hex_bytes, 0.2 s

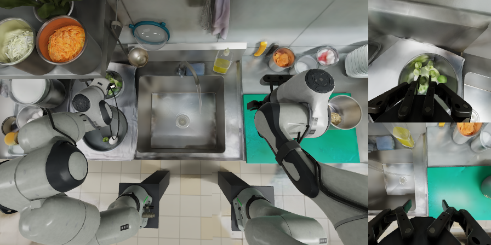R 304 777 154, -1 100 0, 100 1 -1, 88. L -477 947 331, -12 86 50, 97 -1 25, 25. Camera 1018, -5 99 12, 100 5 0

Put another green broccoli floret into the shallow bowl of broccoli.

8008008008008008000037FF7FC7FC800800800E88
